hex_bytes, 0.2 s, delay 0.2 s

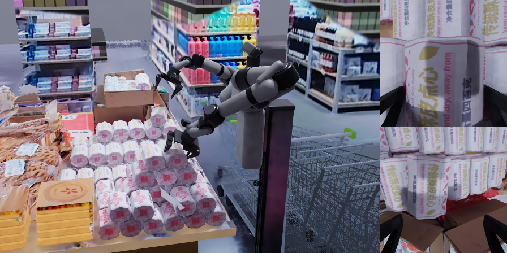R -131 576 2065, -44 87 -22, -87 -47 -12, 89. L -56 685 1565, -48 81 33, 88 44 20, 90. Camera 928, 0 34 94, 100 0 0

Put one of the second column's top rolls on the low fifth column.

7FB80481280980C80102D8067F87F48027F68194FB
